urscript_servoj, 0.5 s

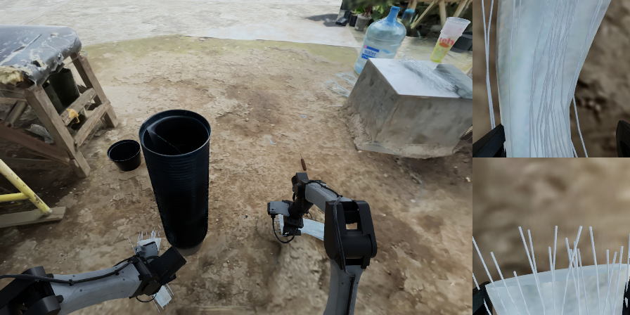R joints 2 122 85 -51 -15 -82, 395 -253 15, 1 26 -97, 100 -9 -2, 89. L joints -45 82 31 -30 -28 -69, 209 212 17, 42 23 -88, 44 -90 -3, 74. Camera -73 -35 861, 70 -2 -71, -1 -100 3
servoj([0.0335, 2.1346, 1.4807, -0.8984, -0.2610, -1.4361]) # right
rq_move(25) # right
servoj([-0.7884, 1.4328, 0.5376, -0.5237, -0.4803, -1.1971]) # left
rq_move(62) # left

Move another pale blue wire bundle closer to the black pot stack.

servoj([0.0947, 2.0941, 1.6007, -0.9778, -0.2125, -1.0587]) # right
rq_move(132) # right
servoj([-0.5492, 1.2122, 0.5038, -0.5230, -0.4381, -0.8728]) # left
rq_move(167) # left
